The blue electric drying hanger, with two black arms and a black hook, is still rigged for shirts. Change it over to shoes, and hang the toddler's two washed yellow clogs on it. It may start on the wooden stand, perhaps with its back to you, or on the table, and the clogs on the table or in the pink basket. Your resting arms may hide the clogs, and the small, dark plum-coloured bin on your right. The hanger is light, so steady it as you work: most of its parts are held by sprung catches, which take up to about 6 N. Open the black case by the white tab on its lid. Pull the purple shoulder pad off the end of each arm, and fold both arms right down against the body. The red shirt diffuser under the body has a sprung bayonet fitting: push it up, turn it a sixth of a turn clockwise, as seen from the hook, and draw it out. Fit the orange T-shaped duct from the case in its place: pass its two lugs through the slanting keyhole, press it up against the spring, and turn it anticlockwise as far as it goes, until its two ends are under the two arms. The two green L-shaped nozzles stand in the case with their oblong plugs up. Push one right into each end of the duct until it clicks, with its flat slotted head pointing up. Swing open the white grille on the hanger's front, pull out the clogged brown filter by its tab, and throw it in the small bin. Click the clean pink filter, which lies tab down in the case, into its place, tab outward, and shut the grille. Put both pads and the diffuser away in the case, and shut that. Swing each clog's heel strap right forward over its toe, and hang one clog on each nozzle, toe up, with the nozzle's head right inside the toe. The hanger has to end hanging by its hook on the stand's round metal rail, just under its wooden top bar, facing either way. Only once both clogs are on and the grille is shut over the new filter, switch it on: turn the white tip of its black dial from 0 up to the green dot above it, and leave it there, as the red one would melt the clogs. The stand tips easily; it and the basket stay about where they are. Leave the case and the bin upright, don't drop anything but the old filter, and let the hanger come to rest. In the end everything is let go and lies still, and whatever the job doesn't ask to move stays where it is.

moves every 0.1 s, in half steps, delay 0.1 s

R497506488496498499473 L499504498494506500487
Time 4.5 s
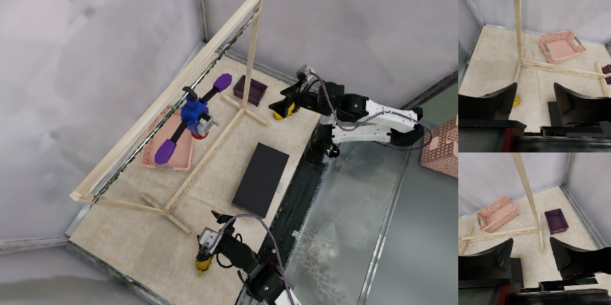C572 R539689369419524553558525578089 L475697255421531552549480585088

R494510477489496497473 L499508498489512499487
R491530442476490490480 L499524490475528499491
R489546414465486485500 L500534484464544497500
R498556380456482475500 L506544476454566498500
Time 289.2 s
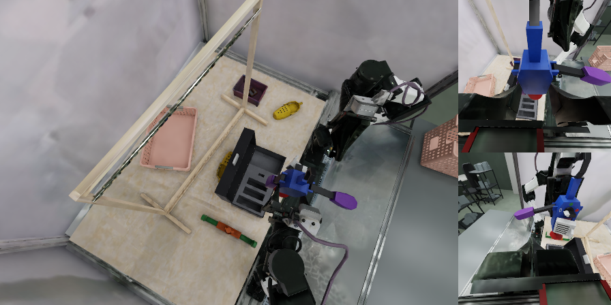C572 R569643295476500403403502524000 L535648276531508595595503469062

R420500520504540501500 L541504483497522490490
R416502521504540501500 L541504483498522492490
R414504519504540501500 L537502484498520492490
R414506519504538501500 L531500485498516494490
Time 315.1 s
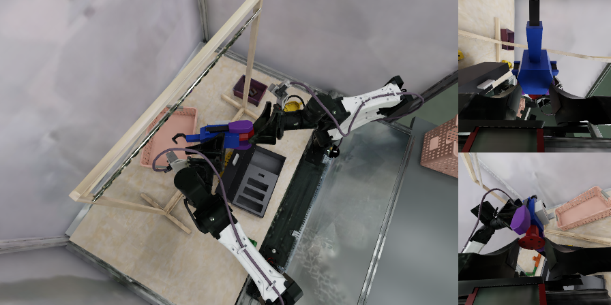C572 R510662320400496493492571570057 L489662315508526596498404526062

R479502514507512502490 L615484473503558481490
R479500514513512503490 L615484473503558481490
R481500513536512505490 L615486473503558481490
R480498512557512505490 L615486473503558481490
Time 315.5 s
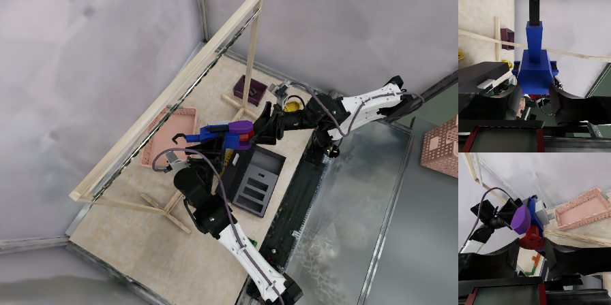C572 R510662320400496493492569572057 L489662315509526596498404526062

R480498510577514508490 L615484473503556481490
R480496510589514509490 L613484473503556481490
R482494509596514511490 L614486475503556481490
R482494509600512510490 L614486475503556481490
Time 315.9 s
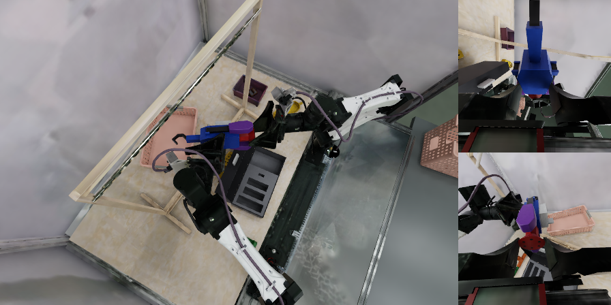C572 R510662319401494491489541591057 L489662315509526596497404526062

R481496507600512510490 L614486475503556481490
R481498505600512510490 L614484475503556481490
R483498505588510509490 L614486475503556481490
R483496505573510509490 L614484475503556481490
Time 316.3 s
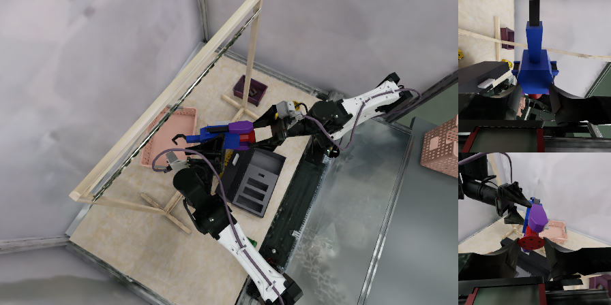C572 R510662319401494489489490599057 L489662315509526596498404526062

R483496505548508508490 L614486475503554481490
R481496505528508505490 L614486475503554481490
R485498506513508503490 L587490485503540487490
R488500508504508501490 L561494494500528492490
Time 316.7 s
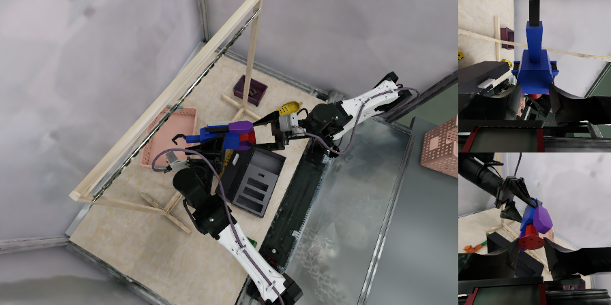C572 R510663319401494487489472596057 L489662315509526596498403526062

R492502508502508499490 L537498498498516494490
R496504509499508498490 L515500502498504499490
R500504508499508496490 L504502505498498501490
R503504510497510497490 L489504507499492502490
R509504510497510497490 L489502507499492502490
R516504512497510497490 L491504506499492502490
R524504512497508497490 L495504505
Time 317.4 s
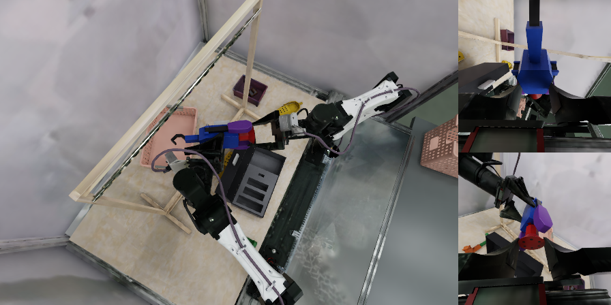C572 R510663319401494489491472596057 L488662315508526596498403526062

R530504511498508499490 L499502504
R541506512498506499490 L499502504
R548512510497506497490 L499504504
R555520506498504494490 L499504504
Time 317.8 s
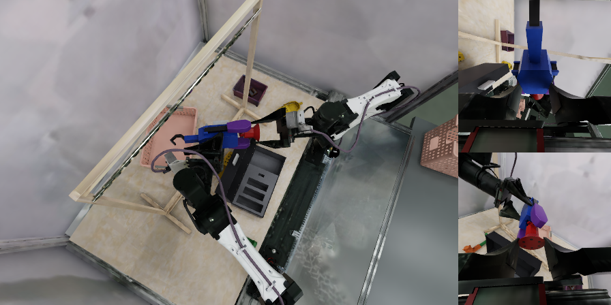C572 R515661321401492491493473596057 L488662315507526596498403526062

R561524504500504492490 L499504504
R553526504502504491490 L499504504
R543528505502504491490 L499504504
R522530506504506491490 L499504504
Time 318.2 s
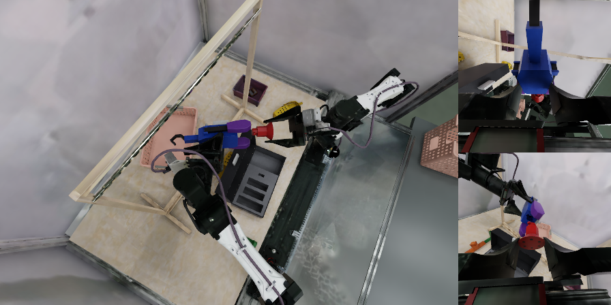C572 R525659322401490490493475597057 L488662315507526596498403526062

R509534502503504489490 L501502504
R499532498503504489490
R497530497504502491490
R496526495502502491490
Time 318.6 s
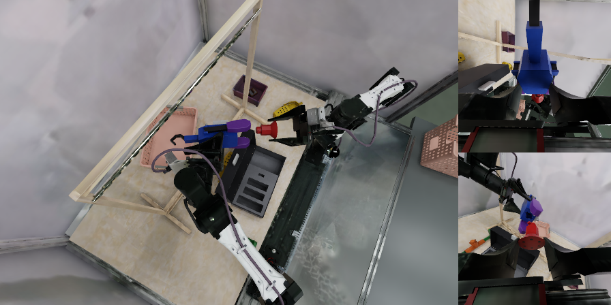C572 R527660323401492492494474596057 L488662316506526596498404526062

R496524493502500493490
R496524493502500493490
R498524492502500493490
R498524492502500493490
R498522492502500493490
R498522492502500493490
R498522492500500494490
R498522492500500494490
R498522492500500494490
R496522493500500494490
R498522492500500494490
R496518495500500494490
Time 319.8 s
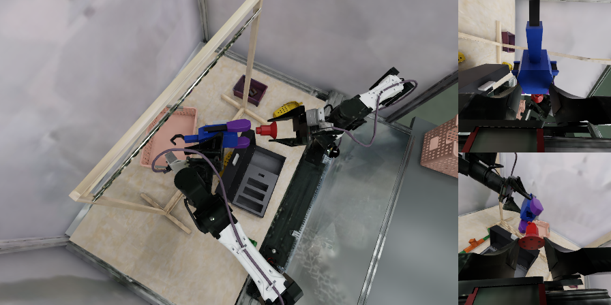C572 R527661322401492492494474596057 L488662316506526596498404526062

R498516494
R496516495
R496514495
R496514495
R496514495
R496514495
R496514495
R496514495
R497512497
R499510496
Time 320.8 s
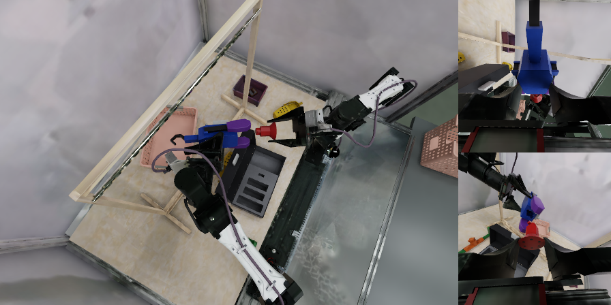C572 R526662322401494492494473596057 L488662316506526596498404526062

R499506498
R501504498
hold
hold
hold
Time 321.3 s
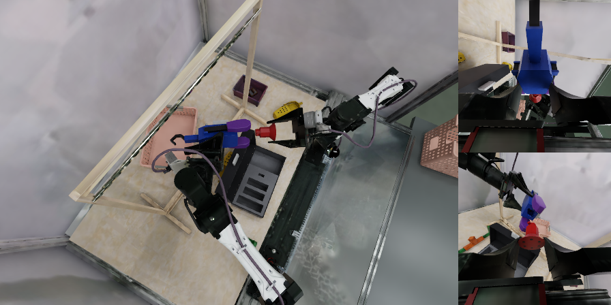C572 R527663322400495492493473596057 L488662316506526596498404526062

hold
R506508500503500497490
R512514499507498494490
R523530494517488485490
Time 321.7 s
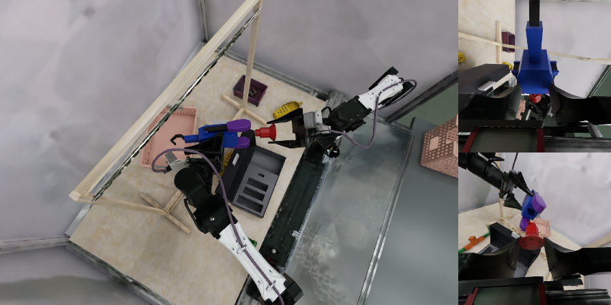C572 R527664321400496491493472596057 L488662316506526596498404526062

R531542492527480478490
R533574491545470461490
R530600488559462449490
R524616487568456438490
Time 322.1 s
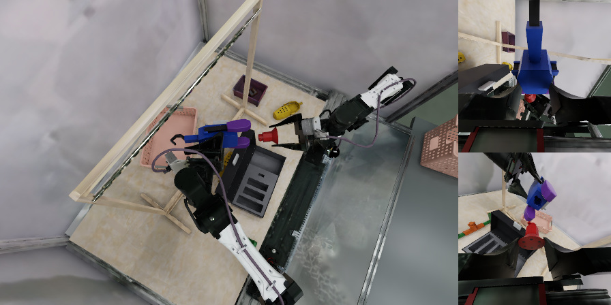C572 R530672321402510485482463591057 L488662316506526596498404526062

R520620490569452434490
R518620491565448428490
R518620491561444425490
R519614493552440424490
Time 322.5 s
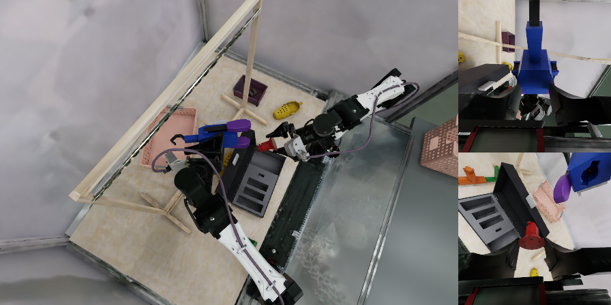C572 R532694320419555478446449567057 L488662316506526596498404526062

R519604495545436423490
R516590491539436429490
R513582488535434432490
R513562488533440445490
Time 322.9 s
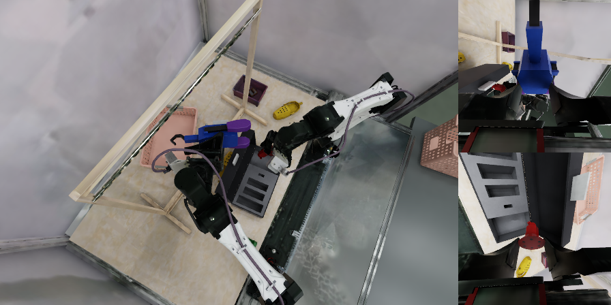C572 R532712321453586478415464539057 L488662316506526596498404526062

R512544491530446457490
R511522493521458471490
R511506493516466481490
R509496494507476488490
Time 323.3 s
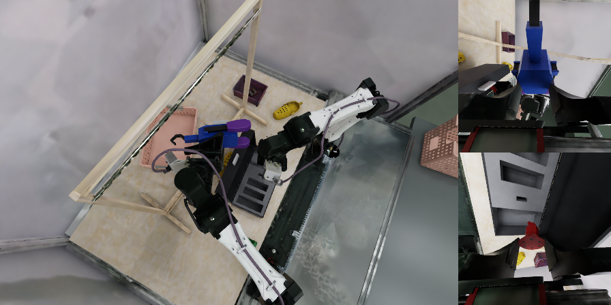C572 R532720320475595484404478518057 L488662316506526596498404526062

R507490496502484493490
R506488498501490496490
R505488496499492496490
R505490496497494497490
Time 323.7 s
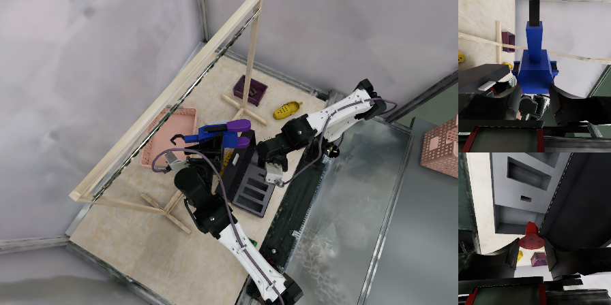C572 R533720320477596485403479513057 L488662316506526596498404526062

R505490496497494497490
R505490496497494497490
R505490496497494497490
R505490496497494497490
R505490496497494497490
R505490495495496497490
R503492495
